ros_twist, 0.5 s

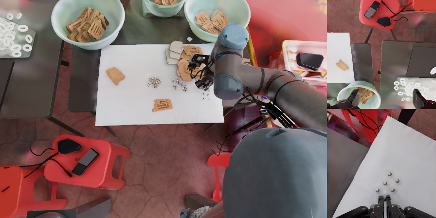R 520 -261 37, 0 1 -100, -45 89 1, 6. L 374 373 418, 45 2 -89, -2 100 1, 87. Camera 178 -44 768, 32 -5 -95, -3 -100 4

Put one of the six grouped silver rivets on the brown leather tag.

right_twist: {linear: {x: 0.000, y: 0.000, z: 0.001}, angular: {x: 0.00, y: 0.00, z: 0.00}}
right_gripper: {position: 0.000}
left_twist: {linear: {x: 0.000, y: 0.000, z: 0.000}, angular: {x: 0.00, y: 0.00, z: 0.00}}
left_gripper: {position: 0.087}
